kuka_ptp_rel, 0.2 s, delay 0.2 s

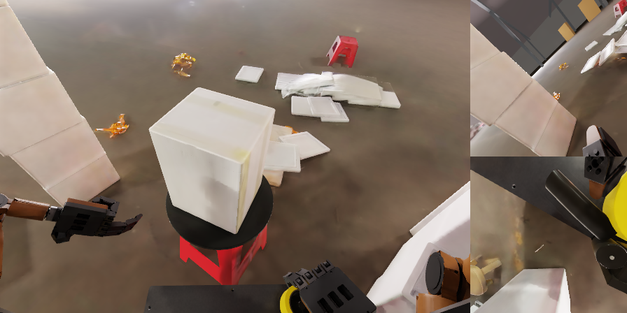R joints -93 88 141 82 -66 -123 -71, 213 -214 -72, -24 -2 -97, -95 23 23, 89, tips -88 -59 159, -143 -168 143, -107 -179 151, -37 -90 43, -19 -109 36. L joints -74 -80 -147 82 -72 -107 10, 563 505 -74, 87 30 -40, 30 -95 -6, 151, tips -94 46 167, -183 208 115, -159 232 111, -37 91 43, -18 109 35. Torso joints 256. Base. Head 0 46. Camera 95 3 690, 69 -2 -72, -1 -100 1

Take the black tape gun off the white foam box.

R: PTP_REL {A1 -1.37, A2 -0.44, A3 2.07, A4 -0.13, A5 -2.52, A6 1.57, A7 -1.46}
R: GRIP(128.4)
R: SET_thumb({thumb_x -6.3, thumb_y 5.2, thumb_z 3.9})
R: SET_index({index_x -21.1, index_y -22.4, index_z -7.3})
R: SET_middle({middle_x -30.5, middle_y -33.0, middle_z -15.1})
